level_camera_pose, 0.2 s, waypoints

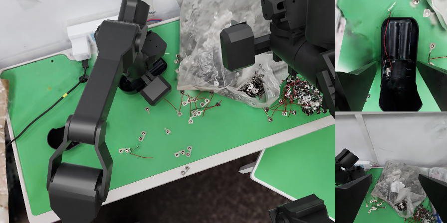R 151 470 277, -25 62 75, 95 0 31, 86. L -70 748 278, 8 99 8, 67 1 -74, 72. Camera 767, 0 97 25, 100 0 0
R538618319475562575595500531086 L482687319508599508567501426072

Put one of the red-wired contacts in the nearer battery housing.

L482686319508599508567501426074
